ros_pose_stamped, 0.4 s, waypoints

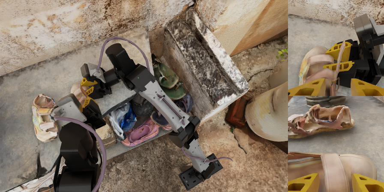R 485 59 35, 16 96 -22, 98 -17 -6, 32. L 399 72 117, 91 -21 -36, -12 -96 24, 25. Camera 147 -12 650, 32 -16 -93, -48 -87 -2
right_pose: {position: {x: 0.4855, y: 0.0589, z: 0.0349}, orientation: {x: -0.610, y: -0.489, z: -0.463, w: 0.418}}
right_gripper: {position: 0.0318}
left_pose: {position: {x: 0.3986, y: 0.0722, z: 0.1173}, orientation: {x: 0.824, y: 0.017, z: 0.549, w: 0.136}}
left_gripper: {position: 0.0249}

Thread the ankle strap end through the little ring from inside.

right_pose: {position: {x: 0.4842, y: 0.0547, z: 0.0313}, orientation: {x: -0.618, y: -0.484, z: -0.454, w: 0.422}}
right_gripper: {position: 0.0147}
left_pose: {position: {x: 0.3986, y: 0.0722, z: 0.1172}, orientation: {x: 0.824, y: 0.017, z: 0.549, w: 0.136}}
left_gripper: {position: 0.0243}
